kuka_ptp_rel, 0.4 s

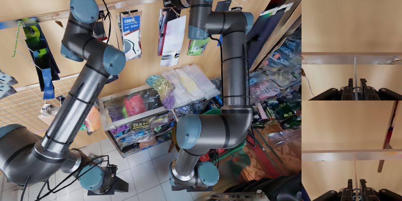R joints 88 -78 50 -117 -72 169, 702 -113 727, 80 28 -53, 33 -94 0, 16. L joints 55 -95 67 -105 -47 144, 605 266 714, 80 28 -53, 33 -94 0, 16. Camera -97 7 1092, 54 -2 -84, -3 -100 1

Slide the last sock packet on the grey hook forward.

R: PTP_REL {A1 -1.70, A2 -4.76, A3 5.09, A4 0.03, A5 1.40, A6 -1.02}
R: GRIP(11.8)
L: PTP_REL {A1 -8.06, A2 -5.65, A3 2.55, A4 10.34, A5 4.82, A6 -9.71}
L: GRIP(11.8)
